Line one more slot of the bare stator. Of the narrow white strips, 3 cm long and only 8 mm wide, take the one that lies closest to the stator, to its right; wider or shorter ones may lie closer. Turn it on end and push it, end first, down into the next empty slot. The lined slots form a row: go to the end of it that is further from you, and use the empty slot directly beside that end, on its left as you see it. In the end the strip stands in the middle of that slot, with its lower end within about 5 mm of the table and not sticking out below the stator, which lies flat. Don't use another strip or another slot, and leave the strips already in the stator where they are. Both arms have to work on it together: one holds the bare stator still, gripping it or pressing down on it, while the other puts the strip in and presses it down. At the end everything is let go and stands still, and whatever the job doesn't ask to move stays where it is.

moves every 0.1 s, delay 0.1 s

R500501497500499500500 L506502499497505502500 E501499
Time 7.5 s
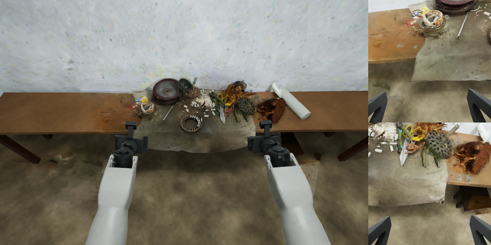C553 R589681363507560580599484504089e582653211 L444681363492560580599514499090e452653211 E500553

R500503494500497500500 L513501498495510503500
R501505488499495501500 L520503496491516506495
R502504486499494501500 L521503496489519508495
R502504484499493501495 L524503497488523509494
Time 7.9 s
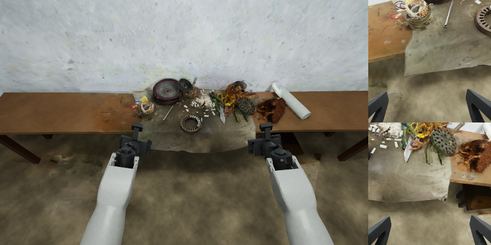C553 R588682359502561579599486509089e585652208 L451685360502568573597517482086e444651213 E500553

R502505483499493501495 L523503497487524510500
R503506482499493500495 L523503496487526511494
R502506482499492500500 L523504496486527512500e446474542
R502505482499492501500 L524505496485527512494e451470550
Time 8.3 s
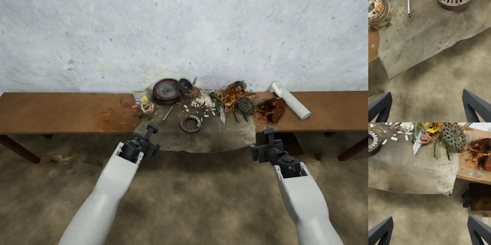C553 R589684352493562578597487519083e593651202 L463688357516581557583521448078e426646222 E500553

R502504482499493501500 L523503498486527512500e459468556
R502505482500493501494 L525503499487528513494e467466559
R502505482500492501494 L527504497487530514500e476465562
R504506482499492500495 L531506495487533515493e484465564
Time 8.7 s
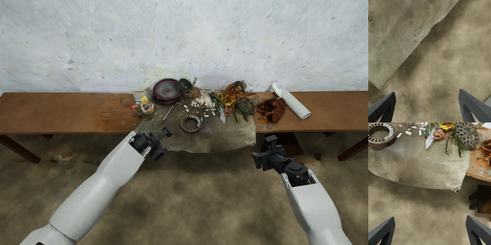C553 R588686345482563576595490531078e600648196 L474692354520591537560519422069e414637238 E500553

R504505483499493500500 L534507494487536517495e493466566
R503504483499493501500 L536508494489538519494e502467567
R502504482499492501500 L539509494490541520500e510469567
R503505482499492501494 L541510493492543521494e518472564
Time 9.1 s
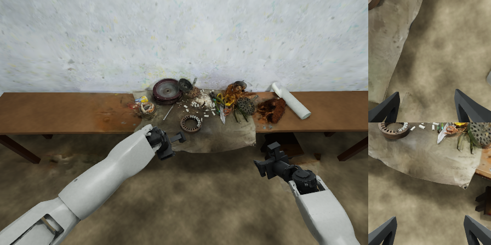C553 R588688338473564572591492541075e608645190 L484695351517596521531515406060e412630253 E500553

R504505483499493501494 L543510493494544522495e525475561
R503505483499493501495 L547509493497545522493e531480555
R502504482499493501500 L548508494500545521500e534483549
R503504482500493500500 L547506496503542519494e533486541
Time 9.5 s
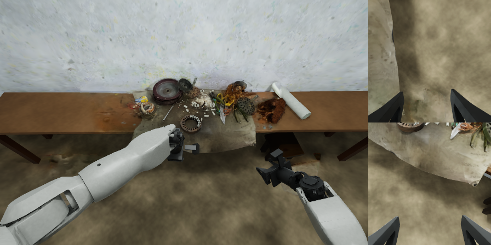C553 R588689331464564567586494551069e615641186 L496701347503599511485511402051e418624267 E500553

R503504482500492500500 L544504498505536515500e531490531
R502505482499492501494 L540502499506530510494
R503505483499493501494 L535503497506527509500
R503505483499493501494 L530509494506527510494
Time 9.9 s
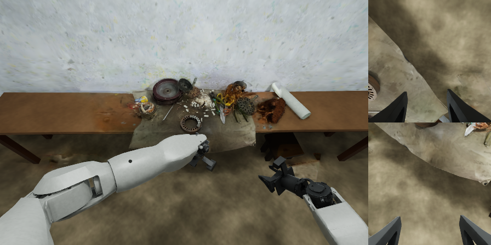C553 R588691323456565562580496561064e621637182 L512704345490597520438510422043e429621279 E500553

R503506482499492501500 L532509495506528510500
R503506482499492501500 L536510494506528510494
R504506483499493501500 L537510495507528510500
R503505483499493501495 L530518496505522507500e525513495
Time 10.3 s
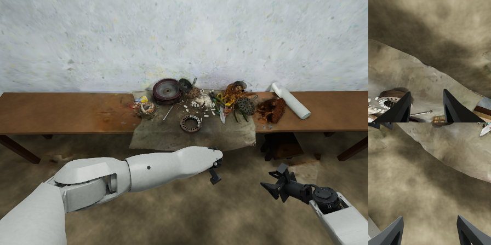C553 R587692316447564556572498570060e626633180 L523710342486593533412504453035e437620283 E500553

R503506482499493501495 L521526496503516505500e523520486
R504506486499494500500 L510527492501507503500
R504505489499496500500 L500523488499502502500
R503502496 L500508496
